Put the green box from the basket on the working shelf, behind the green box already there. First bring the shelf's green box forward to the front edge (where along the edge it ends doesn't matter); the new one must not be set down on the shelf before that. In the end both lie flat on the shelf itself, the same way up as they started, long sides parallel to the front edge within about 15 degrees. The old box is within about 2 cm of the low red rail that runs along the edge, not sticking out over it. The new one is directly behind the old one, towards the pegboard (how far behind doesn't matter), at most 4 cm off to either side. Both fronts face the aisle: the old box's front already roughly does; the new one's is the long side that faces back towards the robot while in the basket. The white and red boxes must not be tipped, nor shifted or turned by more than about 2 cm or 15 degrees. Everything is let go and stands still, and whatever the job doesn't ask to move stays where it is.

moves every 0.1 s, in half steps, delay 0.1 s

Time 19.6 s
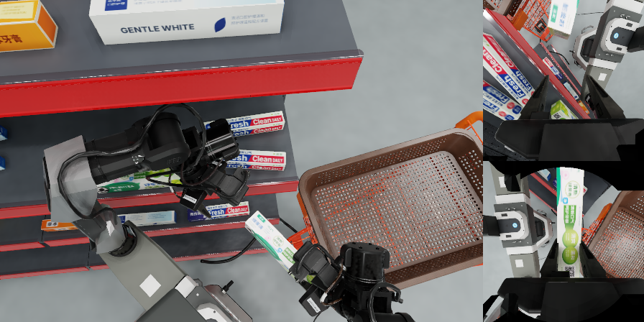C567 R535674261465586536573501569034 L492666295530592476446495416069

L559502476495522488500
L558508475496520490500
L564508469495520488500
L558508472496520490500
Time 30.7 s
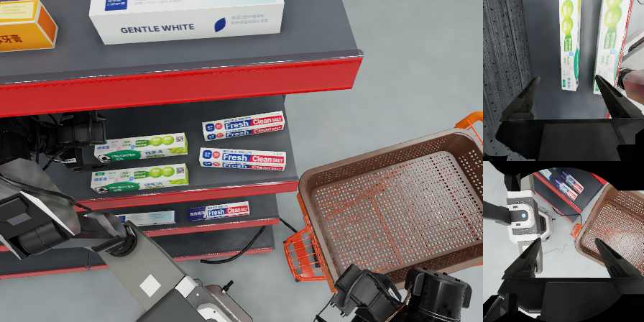C567 R547652249465586537573500569105 L423660331541584536508536407106

hold
hold
hold
hold
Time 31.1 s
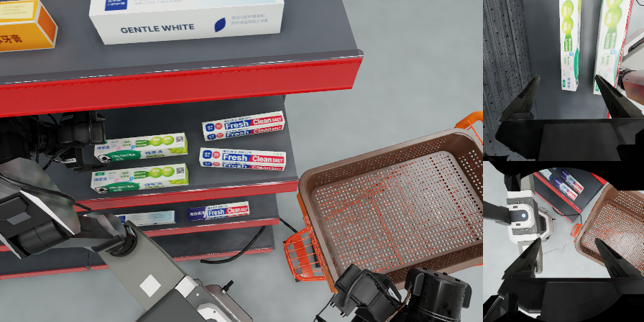C567 R547652249465586537573500569105 L423661331542583536509536407106

hold
hold
hold
hold
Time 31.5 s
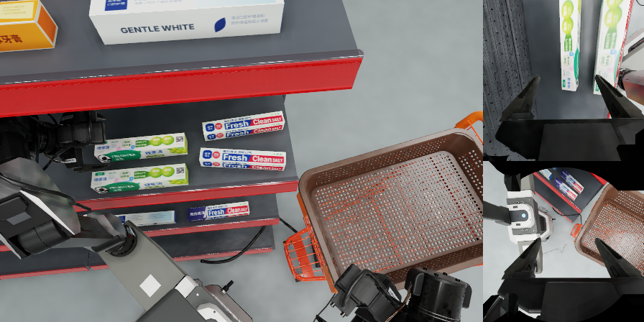C567 R547652249465586537573500569105 L423661331542583536509536407106

hold
hold
hold
hold
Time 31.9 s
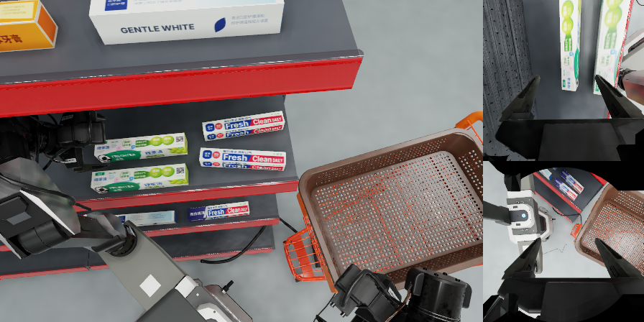C567 R547652249465586537573500569105 L423661331542583536509536407106

done
